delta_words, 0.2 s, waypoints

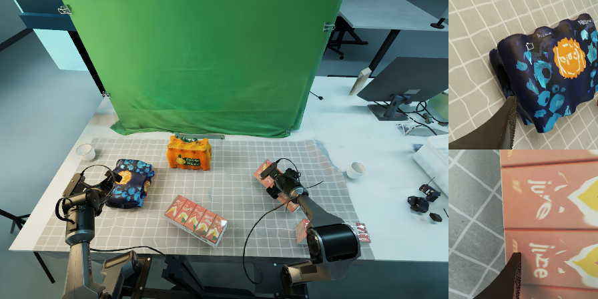R 276 793 438, 22 87 43, 72 -45 54, 90. L -407 681 339, -21 80 57, 47 -43 77, 99. Camera 890, 2 78 62, 100 -3 0

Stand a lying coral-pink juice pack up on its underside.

R left 20 down 2 near 18 tipnear 1 tipright 5 close 2 L right 0 tipaway 0
